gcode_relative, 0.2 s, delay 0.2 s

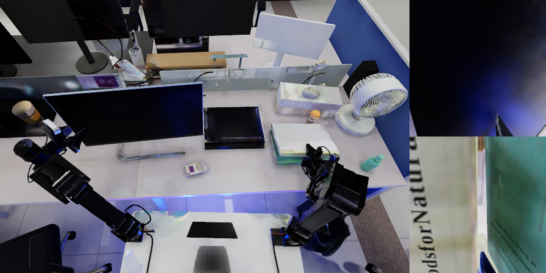R 348 -412 95, 97 -1 -24, -24 1 -97, 24. L 354 538 219, 83 -56 -3, -56 -83 2, 46. Camera -129 20 957, 52 2 -85, 3 -100 -1

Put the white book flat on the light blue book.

T1 G91 G1 X0.3 Y-0.1 Z0.5 A0.2 B-0.1 C-0.2 S36.3
T2 G91 G1 X0.5 Y0.4 Z0.0 A0.0 B0.0 C-0.3 S1.1
